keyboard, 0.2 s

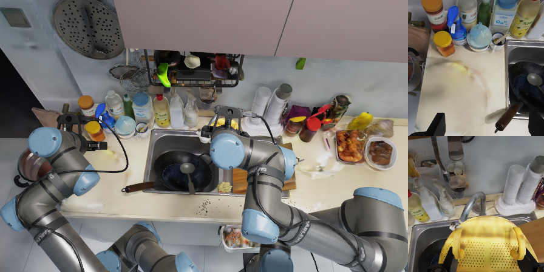R 102 765 491, 11 73 67, 99 0 -16, 68. L -366 888 489, 2 88 47, 100 -3 2, 88. Camera 1314, 4 85 52, 100 -4 0

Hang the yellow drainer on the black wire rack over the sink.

R> a37 r33 w4 q5 l1 x40
